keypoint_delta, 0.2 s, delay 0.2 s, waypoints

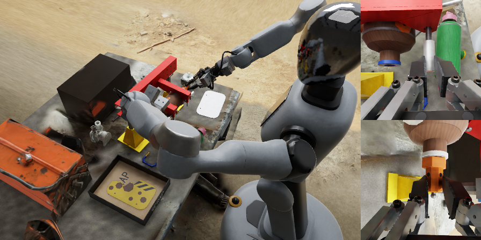R 40 985 1076, -81 58 -5, -55 -74 38, 20. L -54 956 832, 32 82 48, 83 0 -56, 14. Camera 1189, 1 75 66, 100 -1 0

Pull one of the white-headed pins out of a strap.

R500501501491489505512518490 L486500479489500510511500494
